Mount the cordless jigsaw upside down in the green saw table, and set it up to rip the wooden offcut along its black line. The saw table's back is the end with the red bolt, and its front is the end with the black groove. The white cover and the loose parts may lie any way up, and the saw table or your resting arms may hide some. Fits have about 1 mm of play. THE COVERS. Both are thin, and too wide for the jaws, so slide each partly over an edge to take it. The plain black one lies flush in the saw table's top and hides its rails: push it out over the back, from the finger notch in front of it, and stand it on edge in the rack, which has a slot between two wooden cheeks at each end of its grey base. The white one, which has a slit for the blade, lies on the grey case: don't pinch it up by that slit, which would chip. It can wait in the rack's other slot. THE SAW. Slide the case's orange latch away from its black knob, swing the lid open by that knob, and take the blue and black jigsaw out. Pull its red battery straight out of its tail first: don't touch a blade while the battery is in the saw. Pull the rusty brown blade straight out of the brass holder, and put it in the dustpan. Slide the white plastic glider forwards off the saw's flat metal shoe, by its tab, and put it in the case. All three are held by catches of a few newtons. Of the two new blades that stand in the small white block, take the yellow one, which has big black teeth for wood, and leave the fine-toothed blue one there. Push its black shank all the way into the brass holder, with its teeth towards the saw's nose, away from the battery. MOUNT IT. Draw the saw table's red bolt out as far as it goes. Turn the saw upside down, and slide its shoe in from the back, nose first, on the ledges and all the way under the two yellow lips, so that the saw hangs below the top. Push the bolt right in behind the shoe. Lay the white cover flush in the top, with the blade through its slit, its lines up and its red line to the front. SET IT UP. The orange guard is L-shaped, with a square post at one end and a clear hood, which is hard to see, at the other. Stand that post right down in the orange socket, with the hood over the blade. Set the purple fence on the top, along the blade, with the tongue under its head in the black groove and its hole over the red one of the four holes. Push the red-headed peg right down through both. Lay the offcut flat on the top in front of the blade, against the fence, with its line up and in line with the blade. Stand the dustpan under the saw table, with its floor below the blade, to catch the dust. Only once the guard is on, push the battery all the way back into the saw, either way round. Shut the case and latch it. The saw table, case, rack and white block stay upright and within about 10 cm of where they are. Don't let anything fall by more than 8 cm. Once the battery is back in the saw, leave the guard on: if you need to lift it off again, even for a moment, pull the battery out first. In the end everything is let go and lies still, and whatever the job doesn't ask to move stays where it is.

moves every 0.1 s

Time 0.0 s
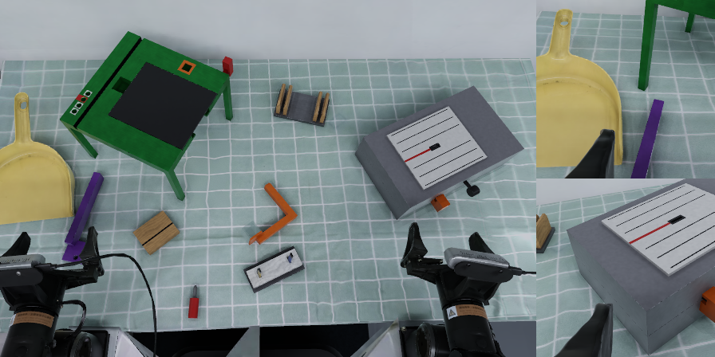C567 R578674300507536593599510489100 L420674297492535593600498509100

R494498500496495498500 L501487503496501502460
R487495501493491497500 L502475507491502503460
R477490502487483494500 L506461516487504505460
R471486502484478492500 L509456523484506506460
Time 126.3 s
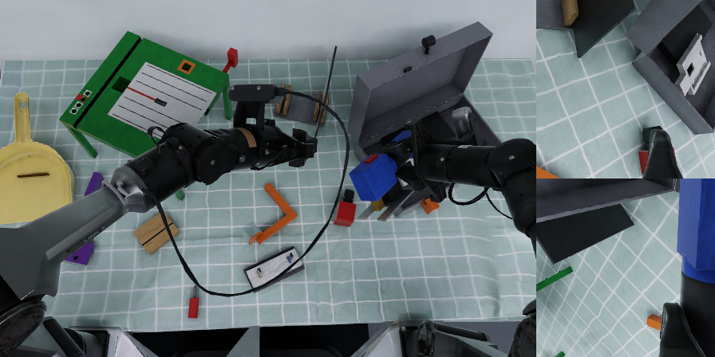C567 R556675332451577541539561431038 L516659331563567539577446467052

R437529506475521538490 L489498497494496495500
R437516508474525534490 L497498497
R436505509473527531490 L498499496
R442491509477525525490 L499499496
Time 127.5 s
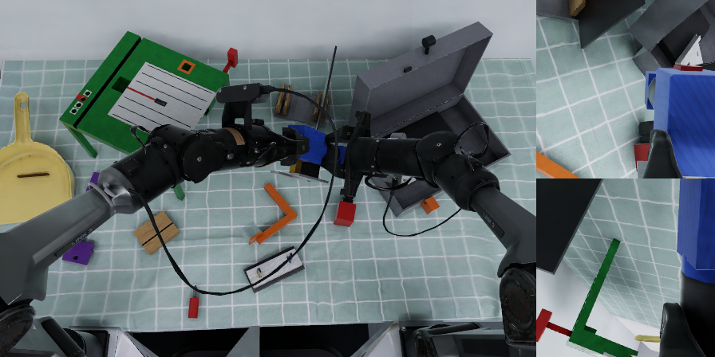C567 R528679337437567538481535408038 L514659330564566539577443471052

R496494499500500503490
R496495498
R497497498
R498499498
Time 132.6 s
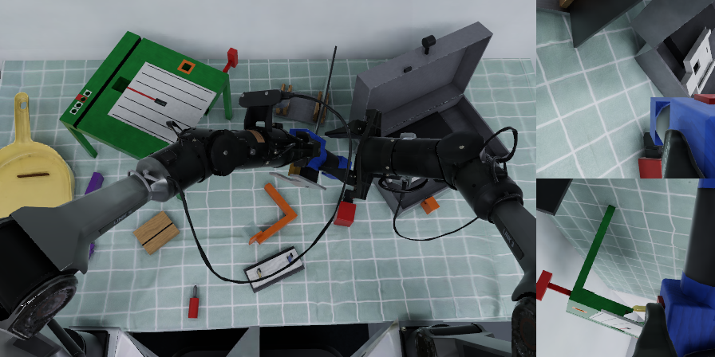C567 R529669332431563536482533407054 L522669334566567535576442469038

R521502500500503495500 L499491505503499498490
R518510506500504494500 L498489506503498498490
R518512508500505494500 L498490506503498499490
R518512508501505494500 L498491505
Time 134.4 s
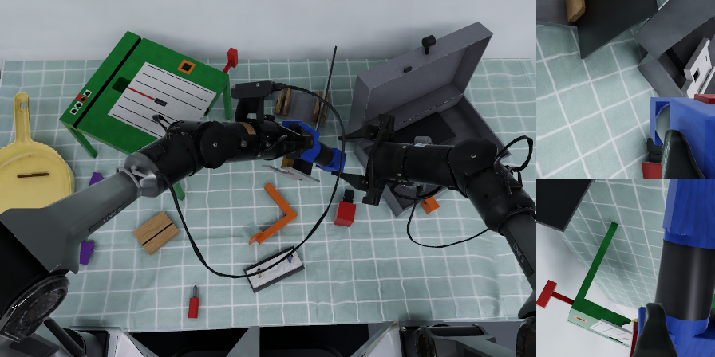C567 R534669329436566540484540410054 L517665337566566536575443468038

R501476463528486483500 L442481499495512500490
R504476458534485480500 L442470486490511492490
R507477457536485479500 L448461475484508485490
R511481459537486479500 L468464469475497481490
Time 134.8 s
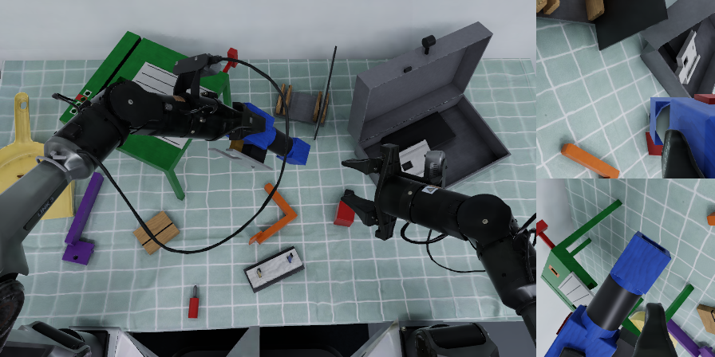C567 R536662315442562553508569428054 L497653336573562527568433470038

R513483461538487479500 L485471468468488479490
R514487464539488480500 L497480470462482480490
R514488467540489481500 L500485473459480481490
R509484481541494489500 L501486475459479482490
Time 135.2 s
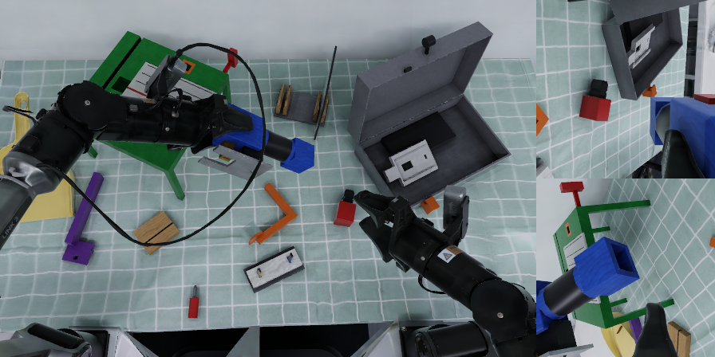C567 R540658303444546569531589466054 L494644329580555524555417509038

R502478493541497497500 L501486476459479483490
R489470508531500512500 L501486476458480483490
R487471512519503517500 L502492481469487487490
R484470520510506524500 L502493481469488487490
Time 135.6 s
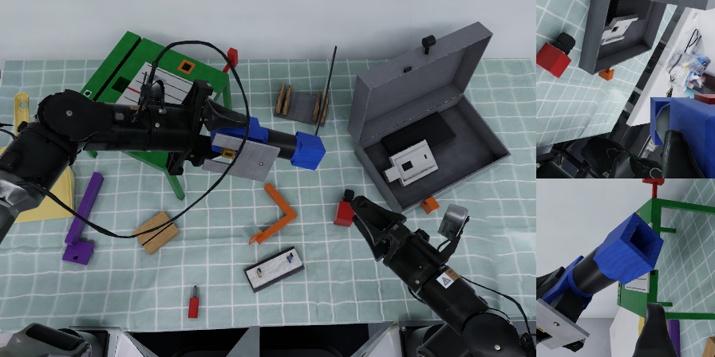C567 R536652303439518577523597495054 L494638324582551524535420549038

R486477517505505521500 L502498485479493491490
R472469505506498528500 L502495483473490489490
R457461491508490533500 L502492481468488487490
R454464496508490528500 L502492481467488487490
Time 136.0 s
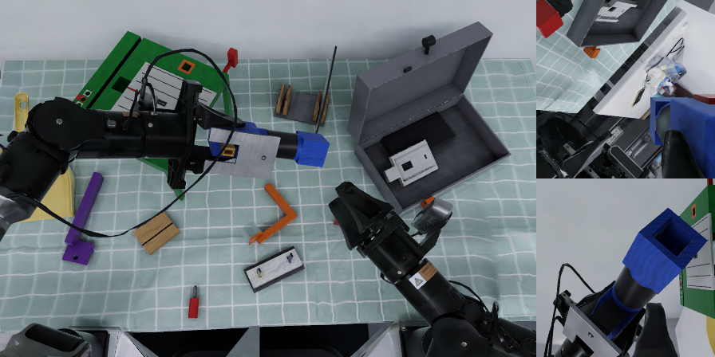C567 R526645305435499576495600498054 L493635321584548524518433572038

R459468506506493522500 L502493482470490488490
R467476517505496513500 L502498486480495492490
R470478522504497508500 L503501490488499495490
R481483516503498504500 L503503492493501497490
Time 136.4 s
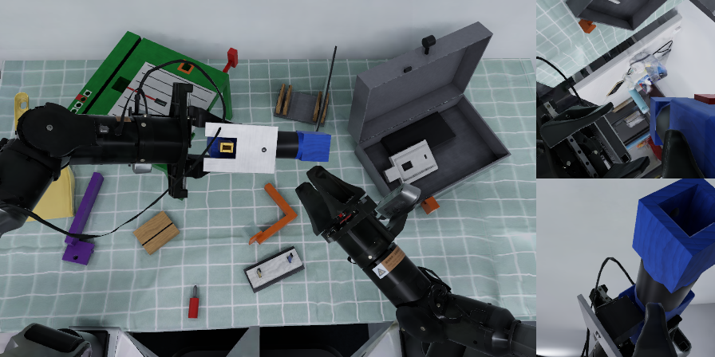C567 R515641310433489573483599499054 L493633318585547523507445583038

R490486508503499503500 L503503493495502497490
R497490503503500502500 L503503493495502497490
R499491502 L503503494495503497490
R499490502502500502500 L503502495496502498490
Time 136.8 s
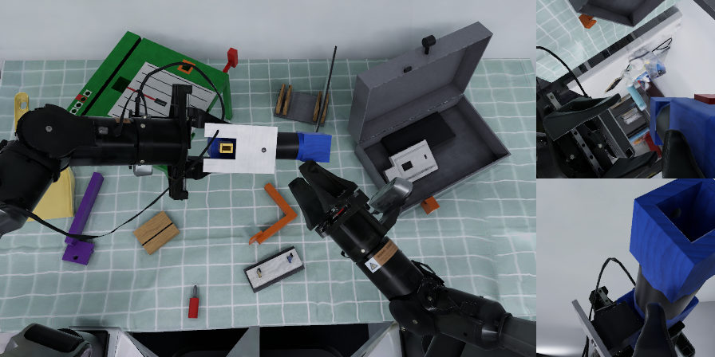C567 R514640311432489573483599499054 L493633318586546523506447584038

R499490502502500502500 L502502496498502499490
R499492501 L502503499
R499495500 L501503500
R500497500 L501502500
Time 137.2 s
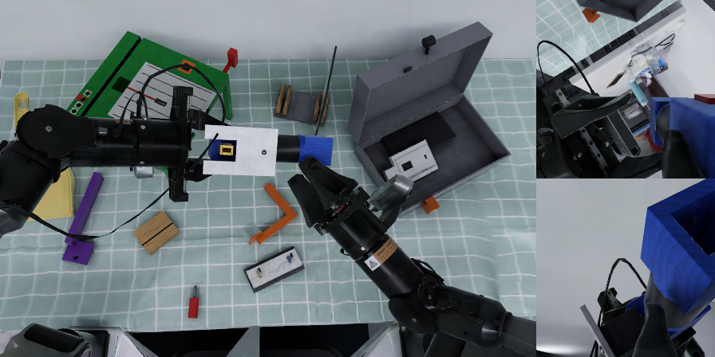C567 R513638311432487573482598500054 L493633317587545521506448585038

R500498500 L501502501
L501502501
hold
hold
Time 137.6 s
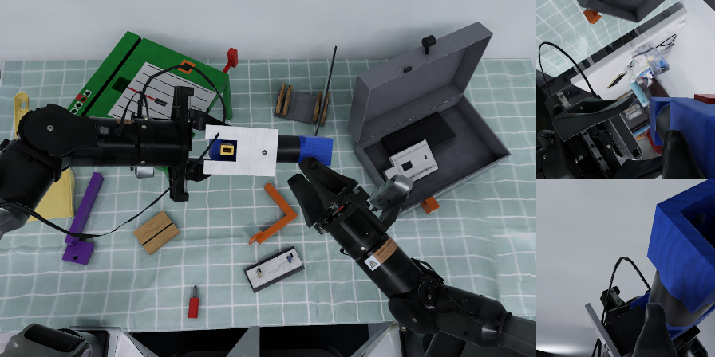C567 R513638311432487573481598500054 L493634317587545520507448585038

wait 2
R496496505501500500506
R492493509501500500506
R489494512
R488498513
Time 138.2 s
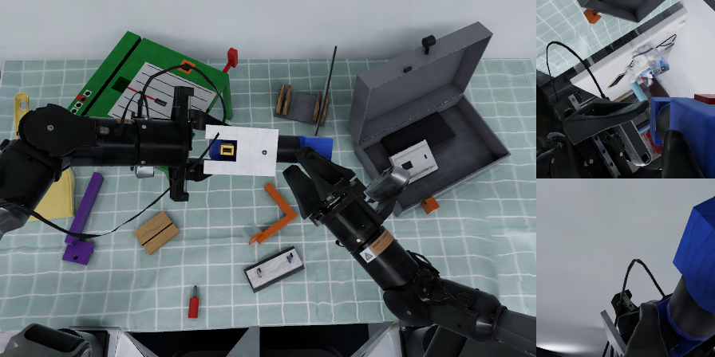C567 R511635314433485573480598503059 L493634317587545520507448585038

R487501513
R487502513
R488503513
R488503513
